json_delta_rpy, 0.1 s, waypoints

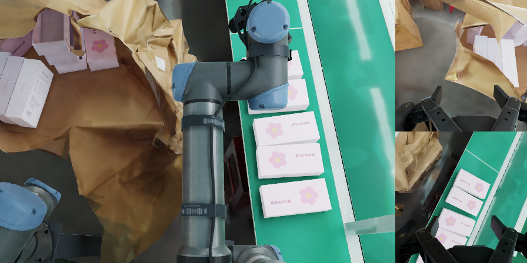R 543 -413 404, 31 -6 -95, 58 -78 24, 88. L 372 540 426, 48 3 -87, 3 -100 -2, 87. Camera 55 -333 1228, 31 9 -95, 10 -99 -6

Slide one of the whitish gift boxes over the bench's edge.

{"right": {"position": {"x": 130.7, "y": -77.5, "z": -100.4}, "rotation": {"roll": -3.7, "pitch": 11.6, "yaw": 28.2}}}
